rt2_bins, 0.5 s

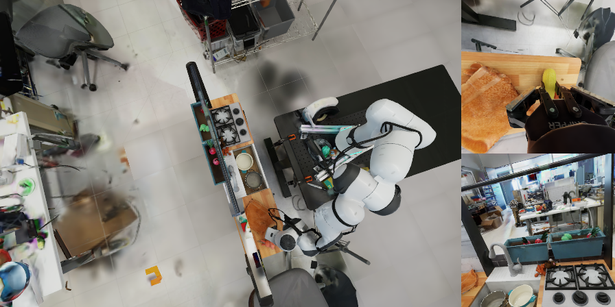R 529 447 132, -3 21 -98, -12 97 21, 29. Camera 721 45 1360, -4 -15 -99, -96 27 0

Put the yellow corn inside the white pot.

0 128 128 128 127 129 127 255
